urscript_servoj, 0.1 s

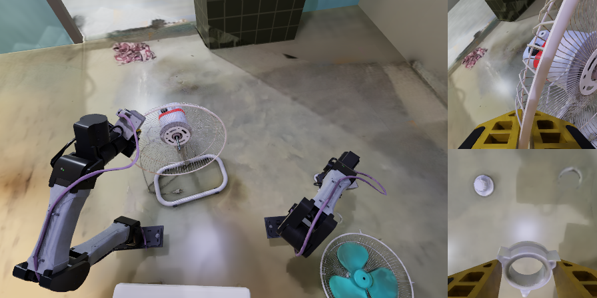R joints -47 58 36 -54 5 36, 115 -452 198, 10 -22 -97, -99 -11 -7, 43. L joints -20 56 79 -54 -3 27, 267 223 489, 82 -24 -52, -49 -77 -42, 4. Camera -165 -34 1088, 49 -3 -87, -7 -100 -1
servoj([-0.8213, 1.0087, 0.6198, -0.9504, 0.0794, 0.6337]) # right
rq_move(138) # right
servoj([-0.3492, 0.9796, 1.3744, -0.9362, -0.0555, 0.4749]) # left
rq_move(244) # left

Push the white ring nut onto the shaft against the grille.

servoj([-0.3567, 0.8921, 0.6703, -1.0756, 0.1620, 0.9020]) # right
rq_move(186) # right
rq_move(255) # left
